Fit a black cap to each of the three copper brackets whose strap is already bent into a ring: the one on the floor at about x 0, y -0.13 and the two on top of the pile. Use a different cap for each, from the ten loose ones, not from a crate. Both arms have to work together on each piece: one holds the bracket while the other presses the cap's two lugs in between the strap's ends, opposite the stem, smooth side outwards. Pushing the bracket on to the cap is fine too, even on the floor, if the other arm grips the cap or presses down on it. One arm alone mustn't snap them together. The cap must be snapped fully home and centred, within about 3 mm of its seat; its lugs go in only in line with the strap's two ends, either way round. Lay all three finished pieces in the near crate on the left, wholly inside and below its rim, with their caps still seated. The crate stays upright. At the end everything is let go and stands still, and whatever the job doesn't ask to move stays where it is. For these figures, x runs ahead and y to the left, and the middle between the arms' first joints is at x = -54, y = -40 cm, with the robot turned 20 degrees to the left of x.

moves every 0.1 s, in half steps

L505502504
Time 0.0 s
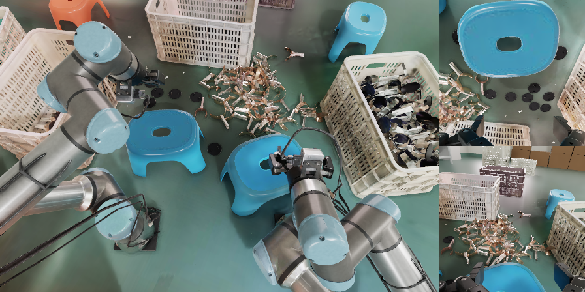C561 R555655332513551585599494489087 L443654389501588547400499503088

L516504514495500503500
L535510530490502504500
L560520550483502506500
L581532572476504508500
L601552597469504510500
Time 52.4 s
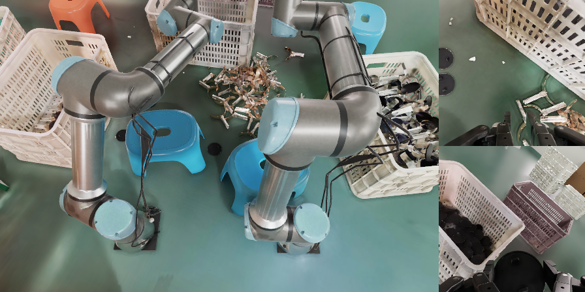C561 R549633489499557582579450536065 L476704480498599513590496543024

L762576421506524510500
L698558435504518507500
L728568411505522508500
L731570398507522507500
L684556413506518506500
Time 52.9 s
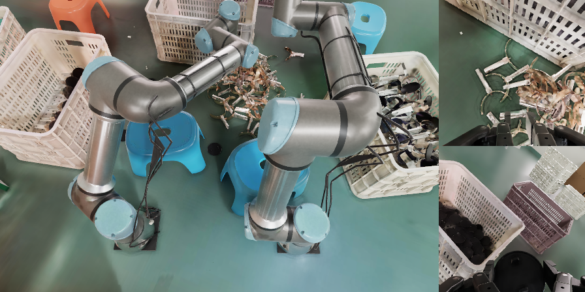C561 R549633489499557582579450536065 L511715468496599517594499533024

L669552413506518506500
L626538430505514504500
L587526450504508502500
L554516469
L527508483
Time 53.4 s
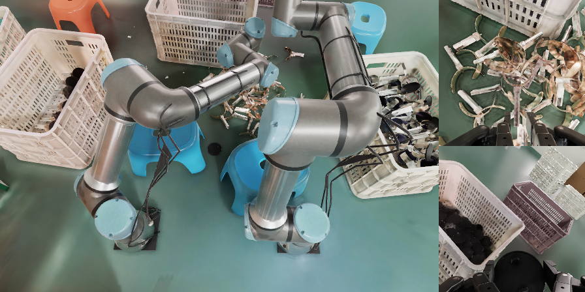C561 R549633489499557582579450536065 L529720459495598519596500527024

L514504491
L505500497
hold
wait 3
L497508502498502501500
L493518504
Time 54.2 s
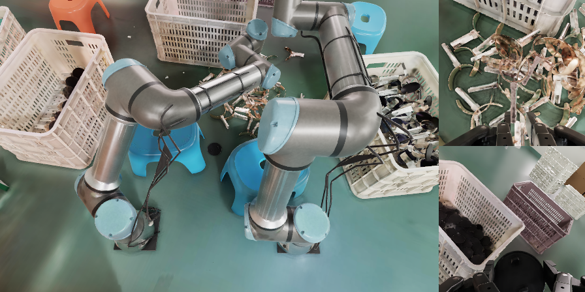C561 R549633489499557582579450536065 L530721458495598519596500527024

L492528505
L491536508497502499500
L491542508
L491544508
L493546507
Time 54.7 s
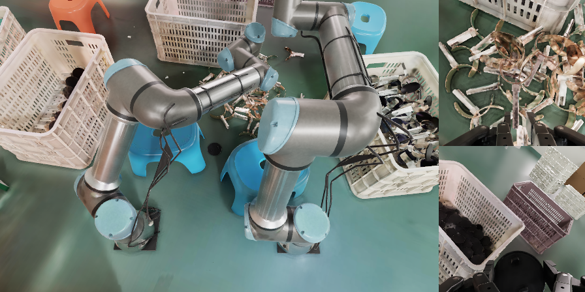C561 R549633489499557582579450536065 L529726459495598519597500526024

L494546509
L495546508
L495544508
L497536507
L497534507
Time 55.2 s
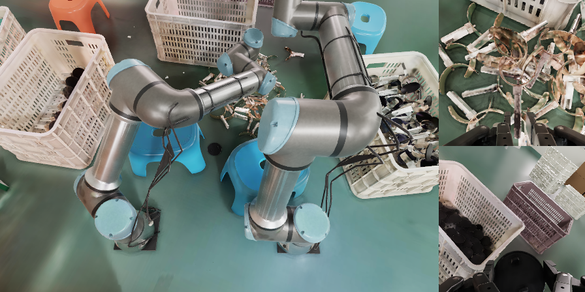C561 R549633489499557582579450536065 L528732460495598518597500526024

L497532507
L498526504
L498518504
L498512501
L498506501500502500477
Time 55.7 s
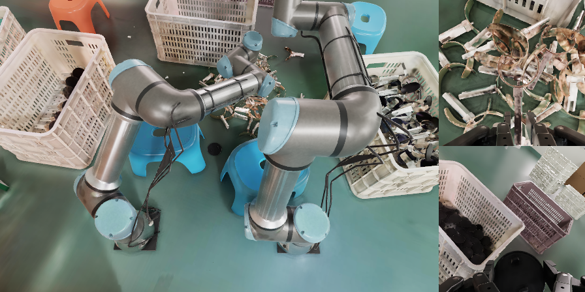C561 R549633489499557582579450536065 L528735460495598518597500526024

L498504501500502500477
L498504501500502500477
hold
L498502501500500500488
L500500500500500500492
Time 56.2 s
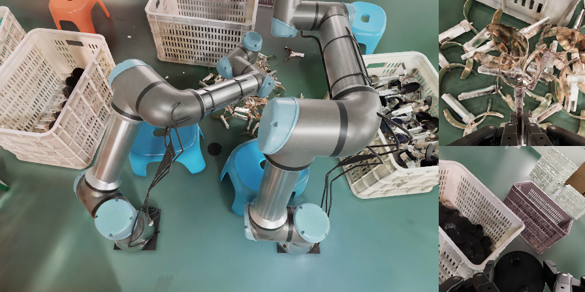C561 R549633489499557582579450536065 L528736461495598518597500525009

L500492500500500500492
L500484500500500500492
L500474500
L500464500
L501456502
L501452502
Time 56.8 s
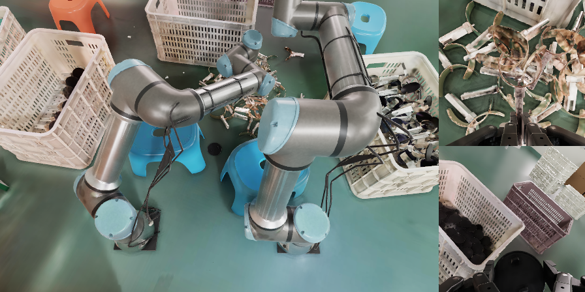C561 R549633489499557582579450536065 L528734460495598518597500525009

L503454501
L503454501
L503464501
L503472501
L503480501
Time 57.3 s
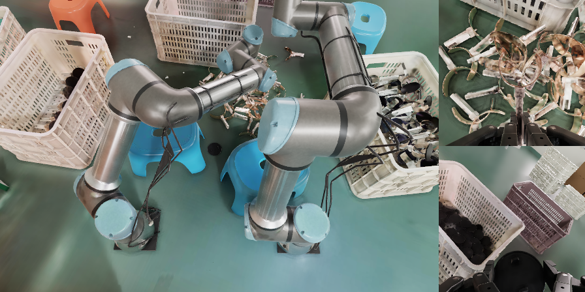C561 R549633489499557582579450536065 L528729460495598518597500525009

L503486501
L503490501
L503494501
L500498500
hold
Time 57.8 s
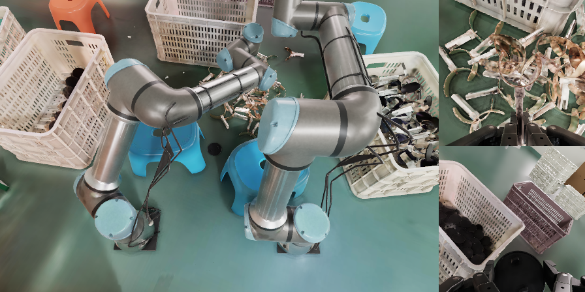C561 R549633489499557582579450536065 L528727461495598518597500525009

hold
hold
hold
L499504498
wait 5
L497496502
L482488504495500503492
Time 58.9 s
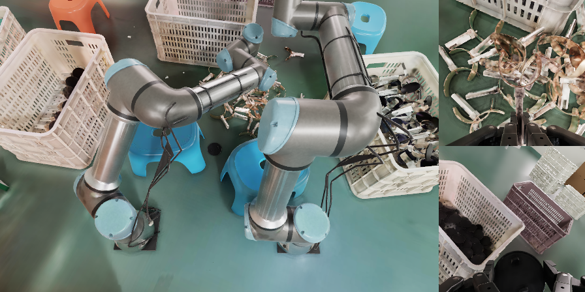C561 R549633489499557582579450536065 L528727460495598518597500525009

L458472505490500506492
L430452509484500508492
L398434507477500512492
L370412504471500514492
L344392496466502514492
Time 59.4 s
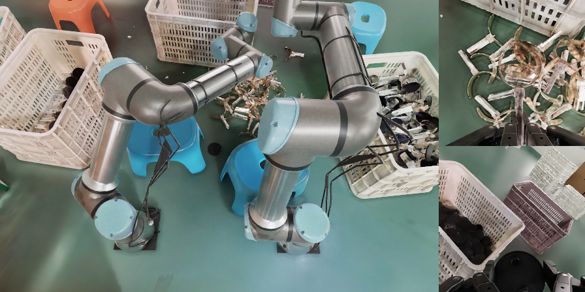C561 R549633489499557582579450536065 L517720461490599509597507524009

L323374486460502516492
L305358471456500513492
L293344455454500513492
L338376460463498509492
L335370448462498507492
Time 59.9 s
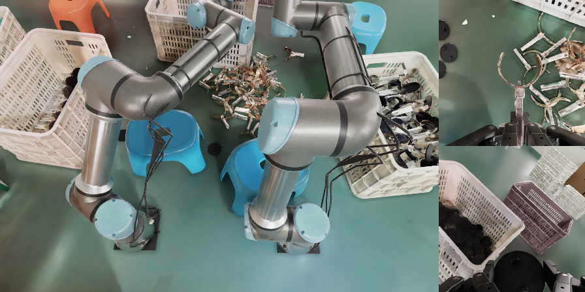C561 R549633489499557582579450536065 L489701457483598488596519521009

L334364434461498506492
L321350418457498503492
L317342404456496502492
L360376423465496501492
L369380419468496499492
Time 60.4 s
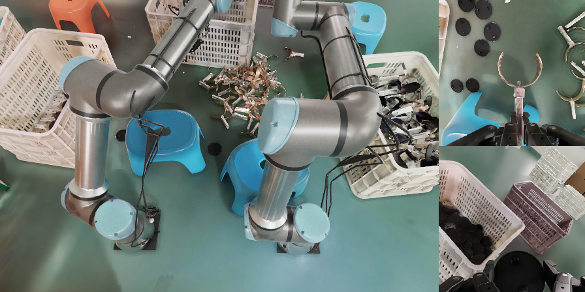C561 R549633489499557582579450536065 L465680446481593467595525518009

L382388418470496498492
L390392418472496496492
L404404426475496497492
L426424442482496497492
L451450460487498499492
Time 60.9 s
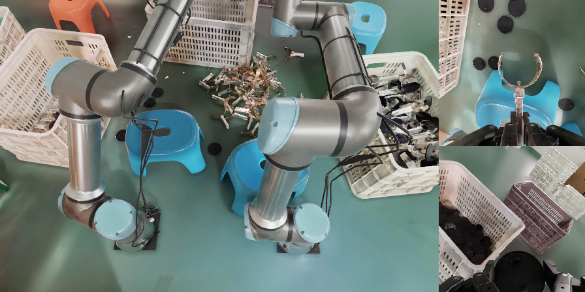C561 R549633489499557582579450536065 L449666435483587455595527516009

L471470476493498500492
L485482488
L491490494
L496494498
L497498499
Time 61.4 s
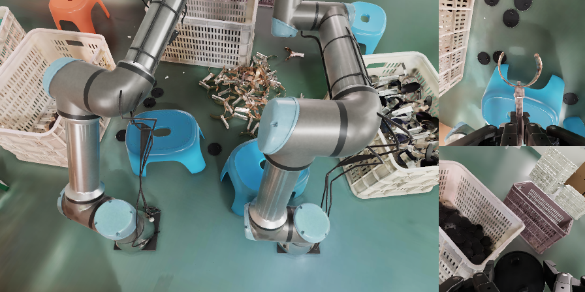C561 R549633489499557582579450536065 L447663433483586452595527516009

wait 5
R492502503502498499490
R473512510503494501490
R442524520508486502490
R401546531512478504490
R361566538518468505490
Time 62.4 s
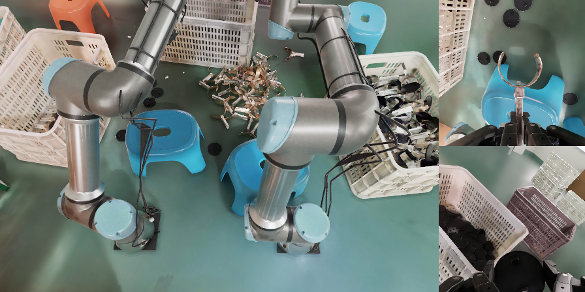C561 R543635491495554584578449538065 L447663433483586452595527516009

R320582537521460508490
R286596528527452509490
R257608511530444510490
R305588502523456507490
R292594481526452507490
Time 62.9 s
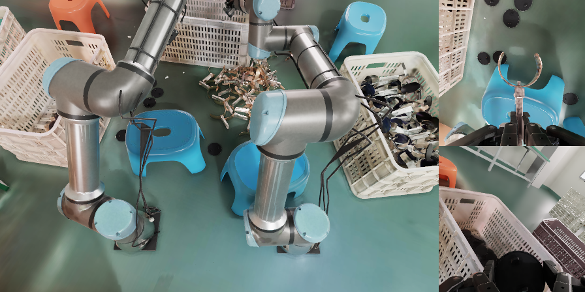C561 R516646495474543586570447547065 L447663433483586452595527516009

R280600458527448509490
R257612433531442509490
R305592441524454508490
R300596418526452507490
R301600398526450507490
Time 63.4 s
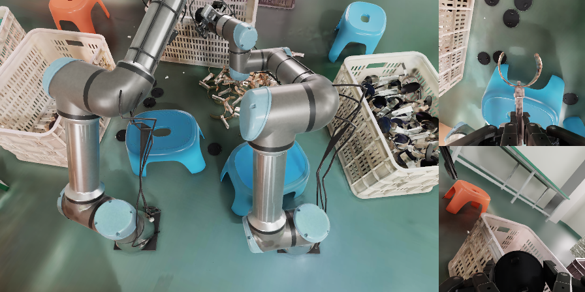C561 R484660488451530582559442556065 L447663433483586452595527516009

R295606373529448508490
R340584395523458507490
R348584383523458507490
R363578380520460506490
R374576378520462506490
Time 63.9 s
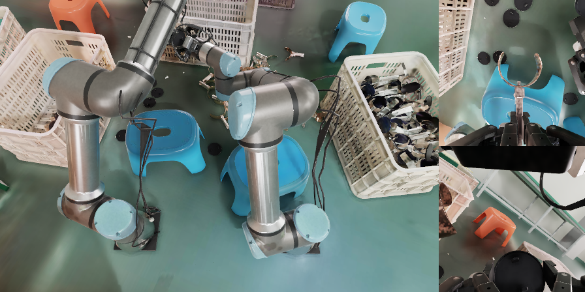C561 R456674470430516570547436561065 L447663433483586452595527516009

R391568387518466505490
R419554409514474503490
R447538439508484502490
R469524463506490501490
R483516480
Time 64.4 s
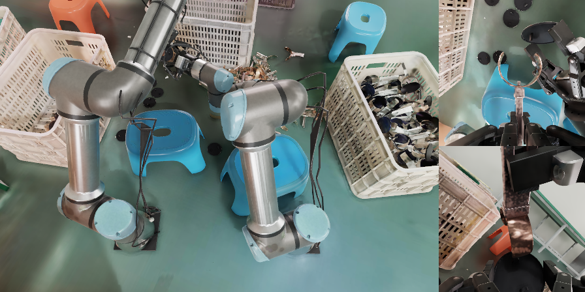C561 R445680458422510562540433562065 L447663433483586452595527516009

R491510489
R496508493
R498506497
R499506498
R500504500
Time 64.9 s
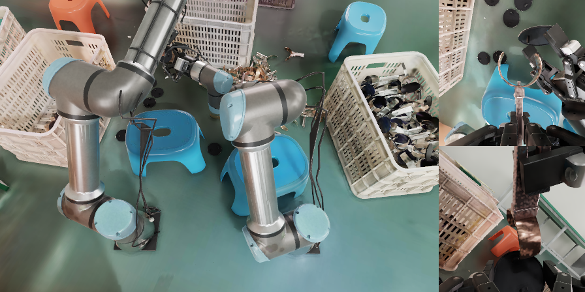C561 R444681457421510561540432562065 L447663433483586452595527516009

hold
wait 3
R496494500499502498490
R488488500
R482482497
R476472496
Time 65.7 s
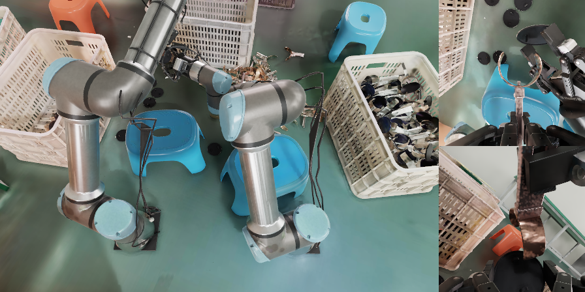C561 R443682457422511561539433563065 L447663433483586452595527516009

R473468495
R472468496
R472470496
R472470496
R479476497
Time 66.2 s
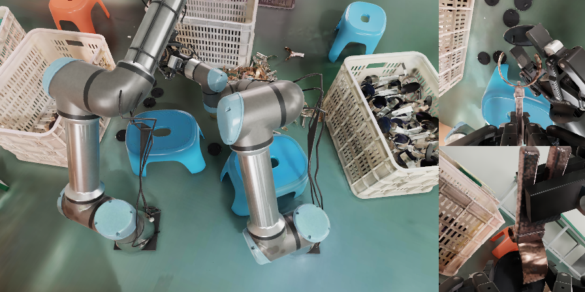C561 R439679456422511561539433563065 L447663433483586452595527516009

R486480497
R492486498
R497488499
R497490499
R500490500
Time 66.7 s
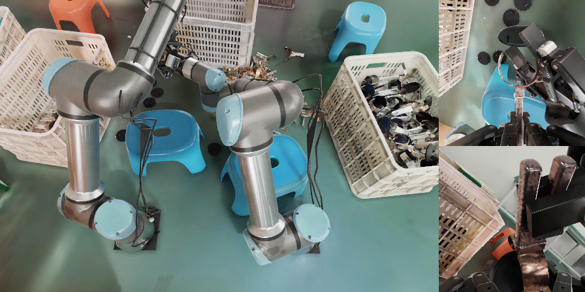C561 R437677456422511561539433563065 L447663433483586452595527516009

R500492500
R500494500
R500496500
hold
hold
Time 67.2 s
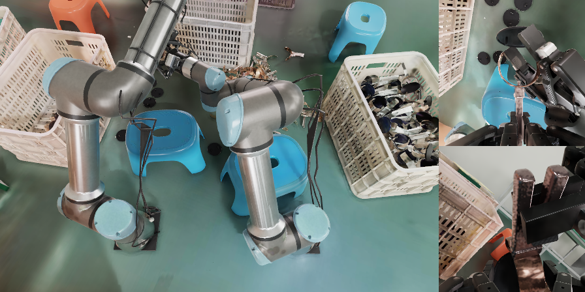C561 R437676456422511561540432562065 L447663433483586452595527516009

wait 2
R502500496
R503496493
R504494488
R505492485
R507490484
R507490484
R505490482
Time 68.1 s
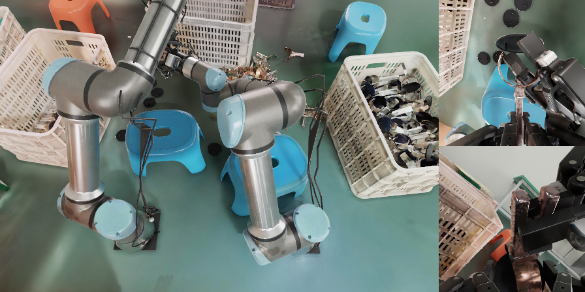C561 R438674454422511561540432562065 L447663433483586452595527516009

R505490482
R506492487
R504494491
R503496493
R502498496
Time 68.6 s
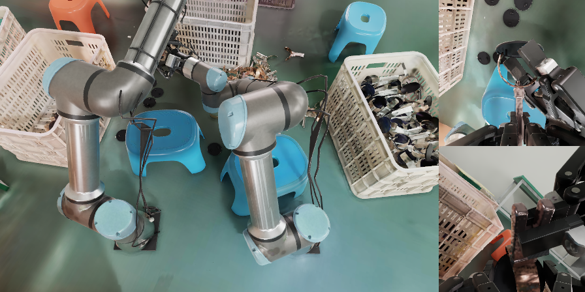C561 R439673452422511562540433562065 L447663433483586452595527516009

hold
hold
R501500497500500500523
R499500498500500500523
R499500498500500500523
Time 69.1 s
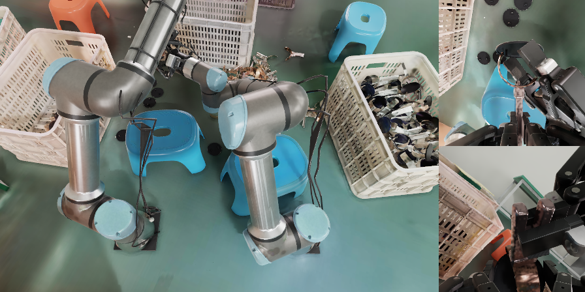C561 R439673452422511562540433562065 L447663433483586452595527516009

R499498498500500500523
R499498498500500500522
R500500500500500500508
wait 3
L485488498
L455466493
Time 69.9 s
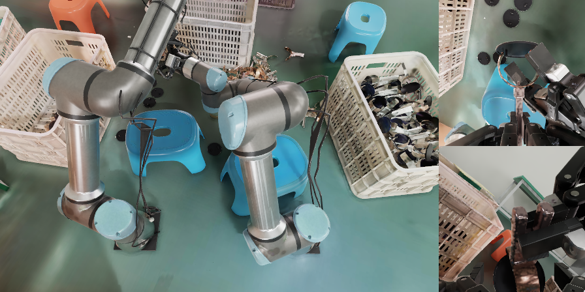C561 R438673452422511562540433562087 L446663433483586452595527516009

L440454488
L446458489
L461468491
L478480495
L489490497
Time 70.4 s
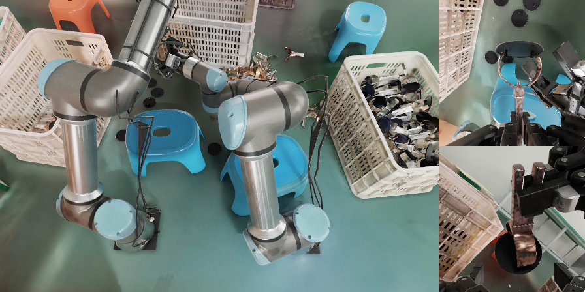C561 R438673452422511562540433562087 L440658432483586452595527516009

L493494497
L496496498
hold
hold
hold
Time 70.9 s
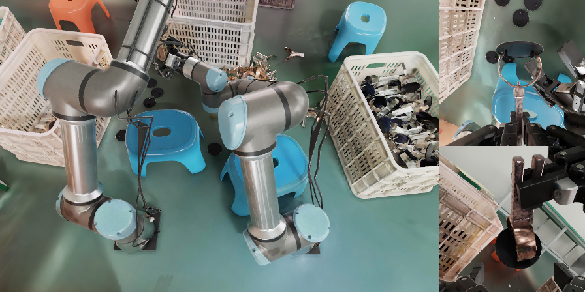C561 R439673452422511562540433562087 L439657431483586452595527516009

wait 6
L495502503501500497492
L474506511505498492492
L442510520510494486492
L401514531519488478492
L360518536528484473492
L321522539536482468492
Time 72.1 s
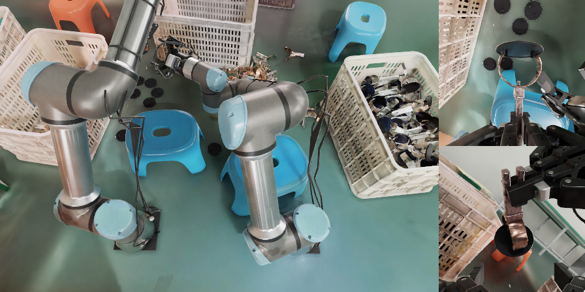C561 R439673452422511561540433562087 L431659434490590456596520520009

L289524533545480467492
L266524522551480468492
L251524505556480472492
L245520488559482477492
L250518470559482482492
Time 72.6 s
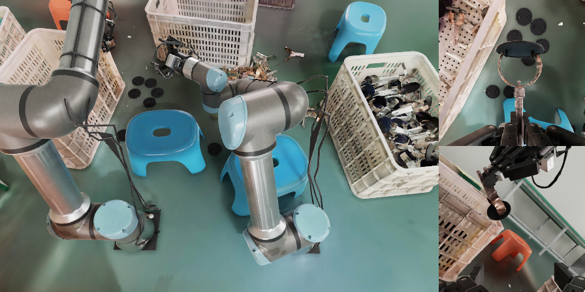C561 R439673452422511561540433562087 L395663438511598483594495533009

L267514455556484488492
L293510445551486494492
L329508446544490498492
L374504454533492500492
L419502468522496501492
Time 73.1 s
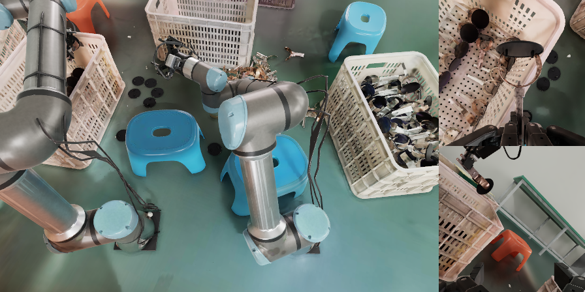C561 R439673452422511561540433562087 L366665431515598509592483536009

L452500480512498500492
L475500490
L487500494
L493500497
L496500498
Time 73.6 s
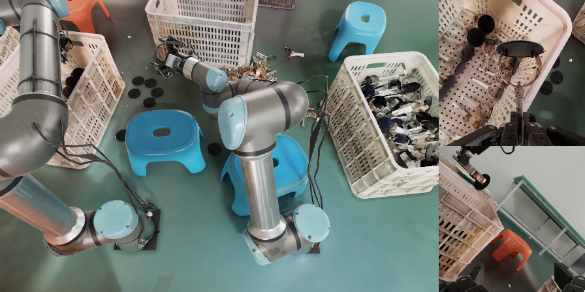C561 R439673452422511561540433562087 L361665429515598512591481536009

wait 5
L490526504
L466594510496500500492
L434686511492500498492
L406778497486502497492
L419744494487502499492
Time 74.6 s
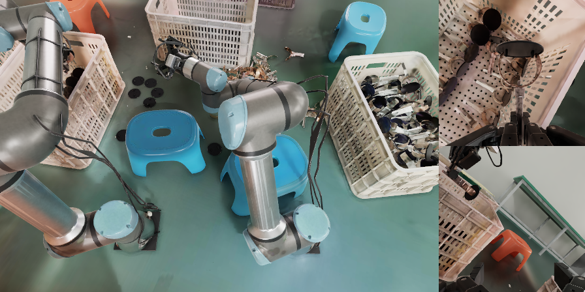C561 R439673452422511561540433562087 L355683430516598510591482537009

L415776470486502497492
L440702472489502497492
L442710456491502496492
L453678456491502496492
L468632464493502497492
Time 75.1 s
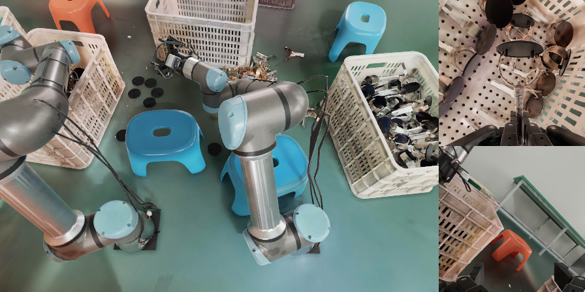C561 R439673452422511561540433562087 L345716426517598504591482536009

L480588475
L489550486
L495526492
L498514497
L499508498
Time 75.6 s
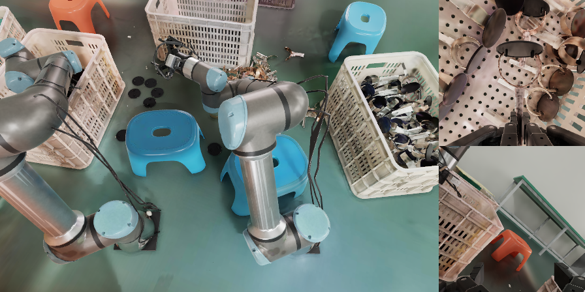C561 R439673452422511561540433562087 L343724423518598503592482536009

L500506500
hold
hold
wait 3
R496506505497500499500
R482524516488502500500
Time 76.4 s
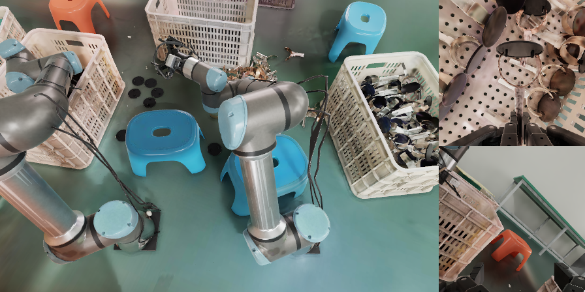C561 R438673452422511561540433562087 L343724423518598503592482536009

R461550536474504500500
R435586555458506500500
R412620570441510499500
R391654575428514498500
R374684574419518494500
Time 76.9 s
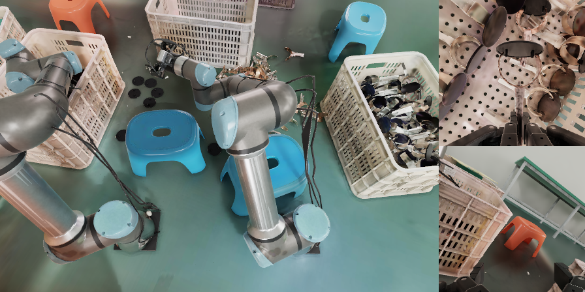C561 R428687460424525560542449575087 L343724423518598503591482536009

R365708563412522491500
R362724547412526487500
R395676528432520489500
R400678513434522485500
R407678499437524483500
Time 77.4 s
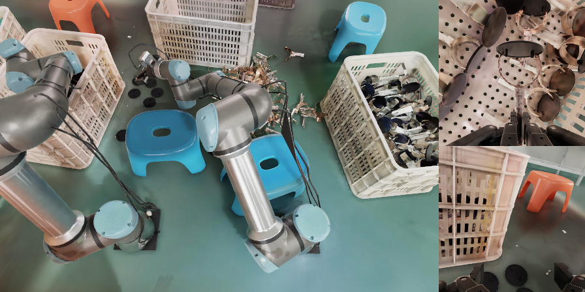C561 R410716467433553552550480584087 L343724423518598503591482536009

R410682488438524480500
R417674481442524480500
R432652474452522480500
R450616477464516485500
R468576482476512489500
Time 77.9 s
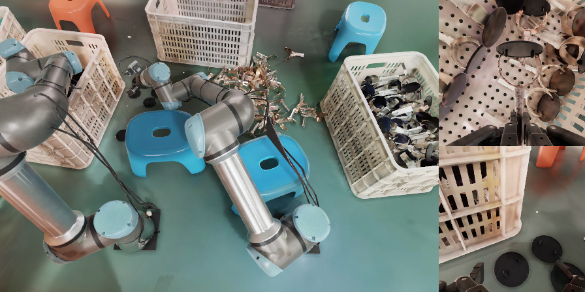C561 R400738465443571543558497582087 L343724423518598503591482536009

R481546488487506494500
R491526494493504497500
R496514498
R499508498
R499506498
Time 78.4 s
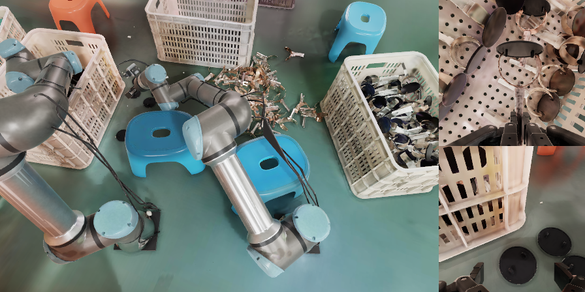C561 R397744464447574540560500580087 L343724423518598503591482536009

hold
hold
hold
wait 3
R496506505 L499510498
R492512510 L499518498
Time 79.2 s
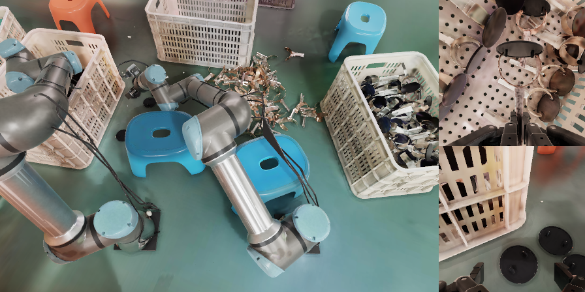C561 R397744464447575540560500580087 L343724424518598503592482536009

R485522514 L499530498
R482528516 L501540497
R478532518 L499546498
R477534519 L499548498
R478536521 L499550498
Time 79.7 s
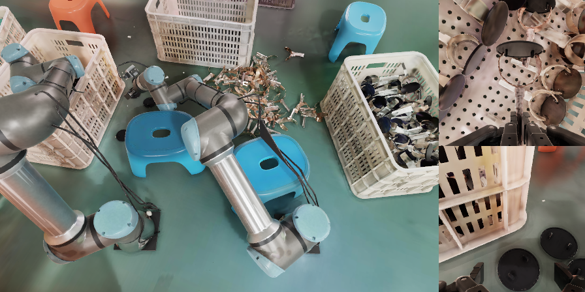C561 R394748466447574540560500580087 L343729424518598503592482536009

R478536521 L499550498
R481536519 L501550497
R482536516 L501548497
R486534511 L501546497
R489532509 L499540498
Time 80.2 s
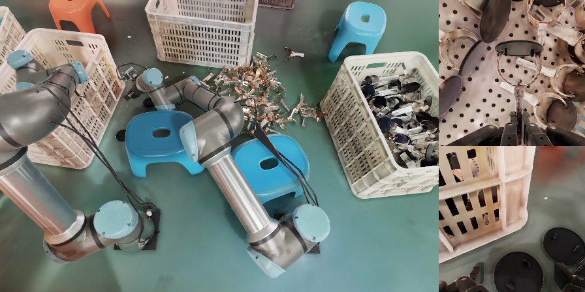C561 R392754469447574540560500580087 L343736423518598503592482536009

R492524505 L500530500
R495516503 L500522500
R497508502499500498460 L501514497500500500515
R498504501499500498460 L501510497500500500515
R500498500499500498460 L501508497500500500515
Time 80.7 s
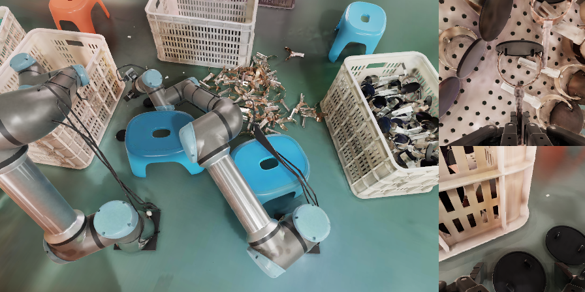C561 R391756470447575540560500580082 L343739424518598503592482536012

R500494500 L501506497500500500515
R500490500500500500460 L500494500500500500509
R502488499500500500460 L500482500
R501488497500500500460 L500480500
R502484499500500500460 L500472500
